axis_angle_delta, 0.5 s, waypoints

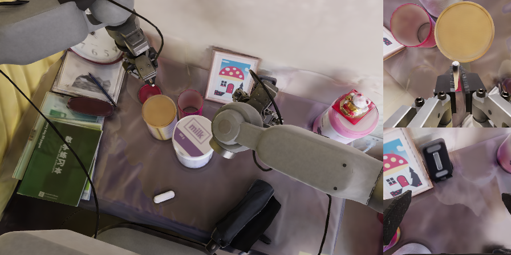R 512 -171 251, 50 -21 -84, -35 -94 3, 97. L 488 140 248, -10 -20 -97, -76 65 -5, 7. Camera 159 -82 1090, 27 9 -96, 30 -95 0

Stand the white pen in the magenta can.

right position: 0.0 0.0 -0.1; rotation: -0.52 -0.41 0.75 0.1; gripper: 9.7
left position: 0.6 -6.5 1.1; rotation: -0.57 0.76 -0.30 8.2; gripper: 0.0
